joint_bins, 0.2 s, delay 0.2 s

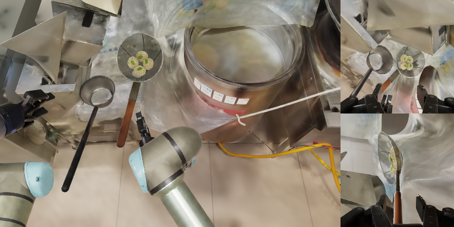R joints 126 -11 96 -267 -108 -97, 537 144 672, 95 30 3, 6 -12 -99, 52. L joints 92 -119 135 -151 -108 131, 417 372 1025, 69 -28 -67, 42 -59 69, 59. Camera 64 -17 1681, 44 3 -90, 1 -100 -2

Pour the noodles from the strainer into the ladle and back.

128 128 128 128 128 128 152 132 152 148 86 122 148 172
